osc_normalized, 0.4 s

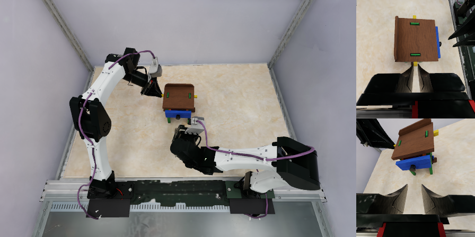R 228 -11 152, 95 16 -27, 5 -93 -36, 39. L 396 83 189, -10 -85 -52, -99 6 9, 10. Camera -108 -19 862, 48 3 -88, 0 -100 -3

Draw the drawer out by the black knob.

[0.040, 0.041, -0.062, 0.005, 0.000, 0.005, 0.09, 0.000, 0.000, 0.000, 0.000, 0.000, 0.000, 1.00]
